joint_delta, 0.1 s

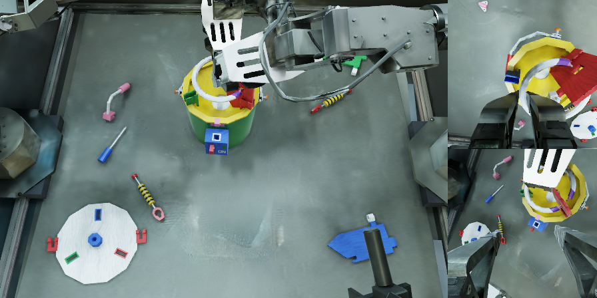R joints 10 1 -7 -28 70 83, 7 -1 308, 35 49 -80, 44 -84 -32, 63. L joints 18 22 -21 0 89 9, 140 34 191, 0 1 -100, -99 -14 0, 9. Camera -374 3 836, 44 2 -90, 3 -100 -1

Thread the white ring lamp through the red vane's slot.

R500500500500500500501 L503500500500500498491
